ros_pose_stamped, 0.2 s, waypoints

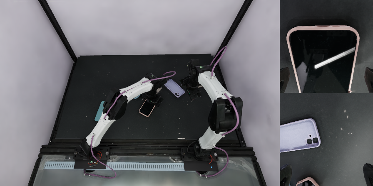R 345 -266 125, 16 2 -99, -90 -41 -16, 93. L 323 -42 29, 0 0 -100, -50 -87 0, 93. Camera -156 -1 940, 52 3 -86, 1 -100 -3
right_pose: {position: {x: 0.3451, y: -0.2660, z: 0.1249}, orientation: {x: -0.838, y: 0.540, z: -0.063, w: 0.053}}
right_gripper: {position: 0.0931}
left_pose: {position: {x: 0.3234, y: -0.0417, z: 0.0289}, orientation: {x: -0.966, y: 0.260, z: -0.002, w: 0.001}}
left_gripper: {position: 0.0929}

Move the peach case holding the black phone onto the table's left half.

right_pose: {position: {x: 0.3445, y: -0.2661, z: 0.1242}, orientation: {x: -0.838, y: 0.540, z: -0.061, w: 0.051}}
left_pose: {position: {x: 0.3234, y: -0.0372, z: 0.0182}, orientation: {x: -0.966, y: 0.258, z: 0.001, w: -0.001}}
left_gripper: {position: 0.0934}
